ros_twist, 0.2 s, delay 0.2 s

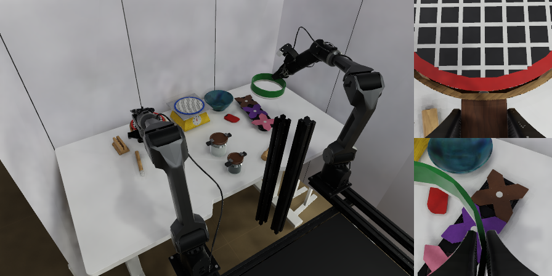R 398 -335 233, 64 29 -71, 41 -91 0, 6. L 474 232 77, 47 -17 -86, -36 -93 -1, 30. Camera -393 497 848, 64 -40 -66, -53 -85 0

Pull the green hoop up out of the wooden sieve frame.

right_twist: {linear: {x: 0.000, y: 0.000, z: 0.000}, angular: {x: 0.00, y: 0.00, z: 0.00}}
right_gripper: {position: 0.000}
left_twist: {linear: {x: -0.003, y: 0.001, z: -0.043}, angular: {x: 0.00, y: 0.00, z: 0.00}}
left_gripper: {position: 0.000}
